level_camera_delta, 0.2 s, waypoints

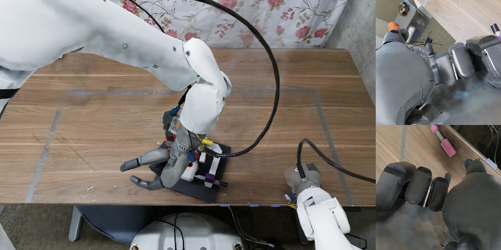R 327 805 286, 40 92 -6, -25 5 -97, 31, tips -52 -133 239, -51 -175 239, -18 -133 140, 0 -134 138, 15 -145 126. L -135 591 257, -94 29 15, 29 96 -4, 38, tips -64 140 220, -65 188 220, -27 150 121, -12 153 121, 8 162 108. Camera 866, 0 84 55, 100 0 0

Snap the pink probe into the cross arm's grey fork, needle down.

R511505498499500497499i500499500l500500500 L500500500500500500502t500500500i500499500m500500500r500500500
